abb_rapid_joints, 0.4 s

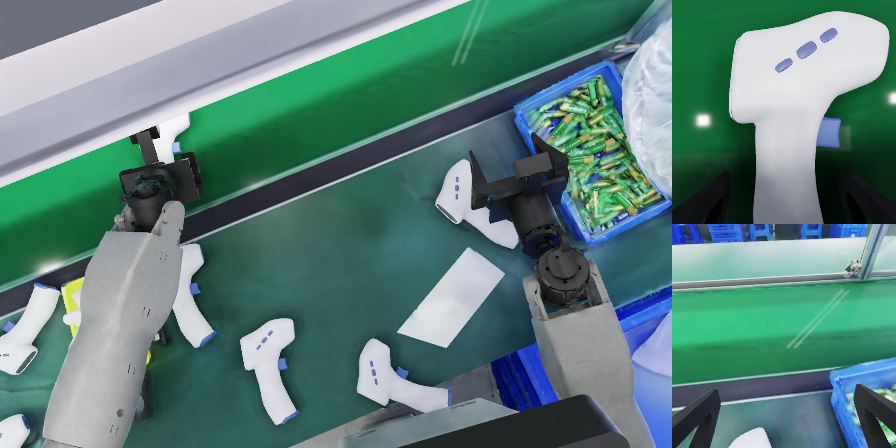R joints 31 -4 -2 126 -3 -26 0, 444 -237 158, 93 1 -36, 1 -100 2, 89. L joints 13 39 -36 -93 75 45 -41, 580 255 5, 46 0 -89, -1 -100 0, 71. Camera 245 62 1303, 14 -4 -99, -26 -96 0
T_ROB_R: MoveAbsJ [31.1,-3.9,-1.7,126.1,-3.4,-26.1,-0.3], vmax, fine, tool0;
T_ROB_R: g_MoveTo 89.1;
T_ROB_L: MoveAbsJ [13.1,39.1,-35.8,-92.7,75.2,45.2,-41.2], vmax, fine, tool0;
T_ROB_L: g_MoveTo 70.6;

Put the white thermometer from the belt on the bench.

T_ROB_L: MoveAbsJ [14.3,40.4,-37.5,-92.8,76.7,44.0,-40.8], vmax, fine, tool0;
T_ROB_L: g_MoveTo 0.0;
